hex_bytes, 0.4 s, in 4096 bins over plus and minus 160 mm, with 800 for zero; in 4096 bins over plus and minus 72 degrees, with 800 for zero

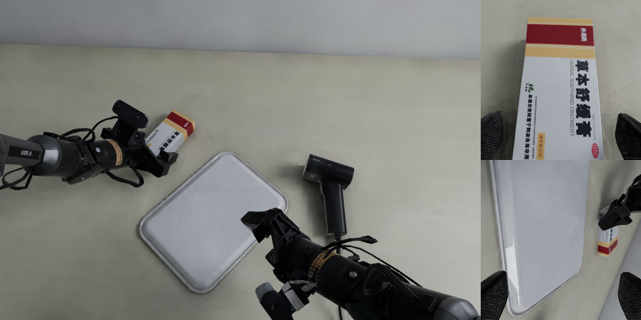R 36 583 189, -56 63 54, -45 -78 43, 86. L -184 676 422, 40 72 57, 82 -1 -57, 90. Camera 704, 0 87 50, 100 0 0

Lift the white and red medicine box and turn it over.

800800800800800800203801804881800800800189
